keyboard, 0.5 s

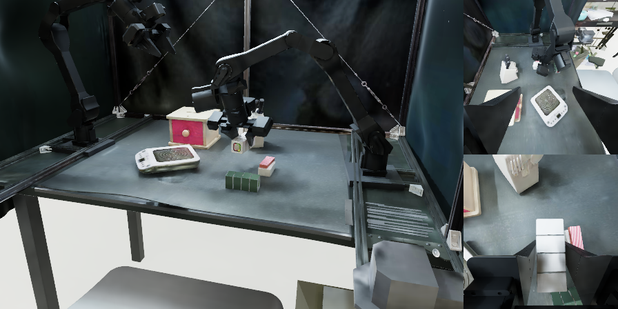R 38 349 1052, 22 89 39, 88 -2 -47, 33. L -193 97 1114, 69 68 -24, -32 -1 -95, 86. Camera 431, 0 35 94, 100 0 0

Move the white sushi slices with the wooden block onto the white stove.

R> a23 f2 w1 k2 q8 x11
